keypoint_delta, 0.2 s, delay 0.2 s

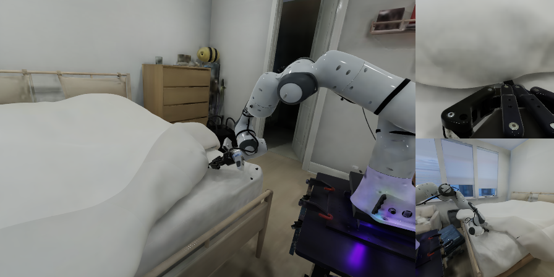R 25 514 1031, -86 48 16, 18 -2 98, 1. Camera 561, 2 32 95, 100 -6 0

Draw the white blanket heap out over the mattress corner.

R475485503482454504480455495
